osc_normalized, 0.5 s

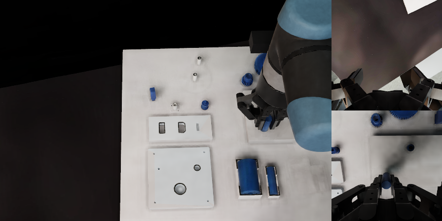R 484 -255 52, -1 1 -100, -29 -96 0, 15. L 323 246 308, -1 -2 -100, -66 -75 2, 85. Camera 186 35 789, 45 -15 -88, -32 -95 0

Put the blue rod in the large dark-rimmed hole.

[-0.002, 0.005, 0.091, 0.000, 0.000, 0.000, 1.00, 0.000, 0.000, 0.000, 0.000, 0.000, 0.000, -1.00]
